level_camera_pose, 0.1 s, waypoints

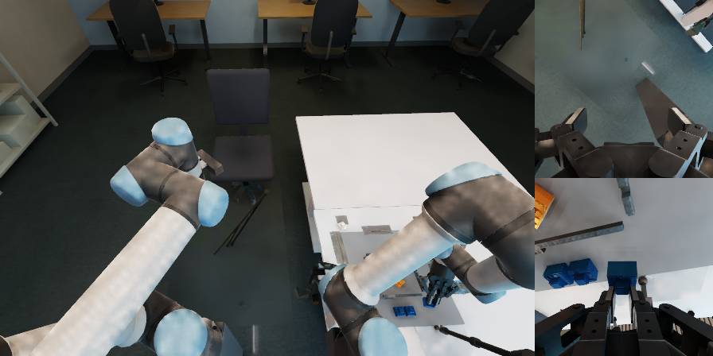R 623 989 242, -14 79 -60, 97 0 -22, 15. L -201 624 412, 1 100 -1, 72 -2 -69, 85. Camera 1067, 0 76 64, 100 0 0
R656747311486579440597500478015 L450656353501600499572498431085

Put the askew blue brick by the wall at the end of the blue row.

R649745306503577436600500504000
